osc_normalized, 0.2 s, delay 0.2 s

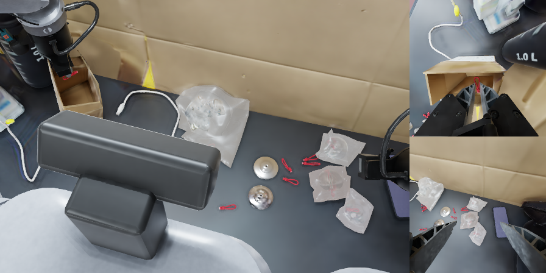R 353 -288 200, 54 16 -83, 28 -96 0, 82. L 415 340 142, 1 0 -100, 78 62 1, 8. Camera -33 -76 857, 46 13 -88, 27 -96 0

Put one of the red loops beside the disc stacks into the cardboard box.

[0.000, 0.000, 0.000, 0.000, 0.000, 0.000, -0.98, 0.001, -0.001, -0.140, 0.001, 0.003, -0.002, 1.00]
